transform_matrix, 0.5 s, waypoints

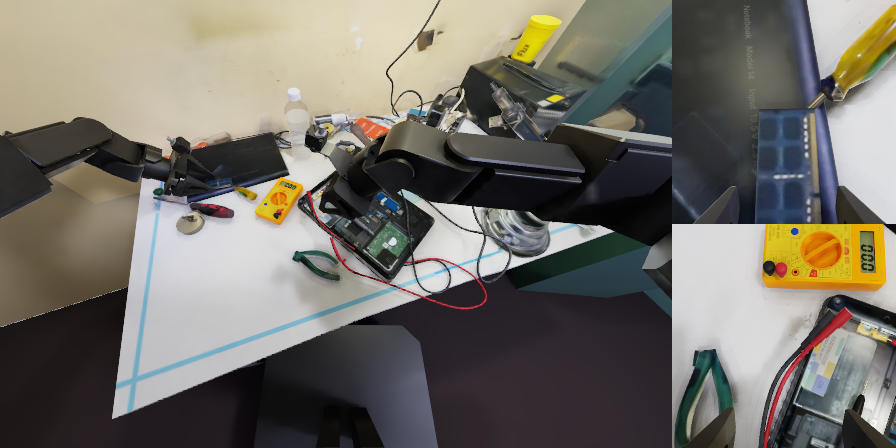R 464 40 146, 21 57 -80, 93 -38 -3, 49. L 606 373 29, 23 -65 -72, -96 -27 -6, 45. Base. Camera 220 26 470, 50 1 -86, 0 -100 -1
right matrix: 0.319 0.925 0.205 0.464 0.731 -0.379 0.567 0.040 0.602 -0.031 -0.798 0.146; gripper: 0.049
left matrix: 0.159 -0.961 0.226 0.606 -0.708 -0.271 -0.652 0.373 0.688 -0.056 -0.723 0.029; gripper: 0.045
base: 0.000 0.000 0.000

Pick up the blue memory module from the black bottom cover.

right matrix: 0.211 0.964 0.163 0.465 0.721 -0.266 0.640 0.059 0.660 -0.018 -0.751 0.161; gripper: 0.050
left matrix: 0.161 -0.960 0.227 0.607 -0.709 -0.273 -0.650 0.375 0.686 -0.056 -0.725 0.019; gripper: 0.046
